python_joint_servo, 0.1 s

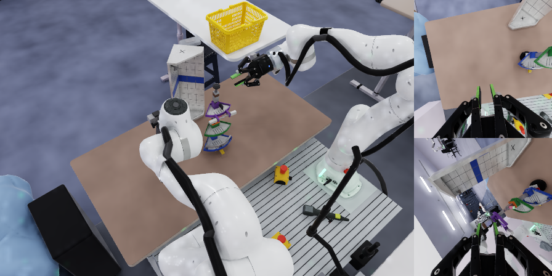R joints 23 -28 -5 -143 82 129 11, 440 -109 341, 27 90 -34, -49 -17 -86, 35. L joints -6 -48 -14 -151 -6 119 -11, 353 292 241, 26 0 -96, 0 -100 0, 30. Camera -274 578 1171, 50 -38 -78, -60 -80 0
right.servo_j([0.404, -0.493, -0.081, -2.493, 1.440, 2.258, 0.192])
right.gripper.move(0.035)
left.servo_j([-0.100, -0.829, -0.237, -2.637, -0.107, 2.071, -0.194])
left.gripper.move(0.030)

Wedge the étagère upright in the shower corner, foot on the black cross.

right.servo_j([0.405, -0.480, -0.120, -2.519, 1.486, 2.243, -0.052])
right.gripper.move(0.036)
left.servo_j([-0.098, -0.825, -0.240, -2.631, -0.103, 2.068, -0.196])
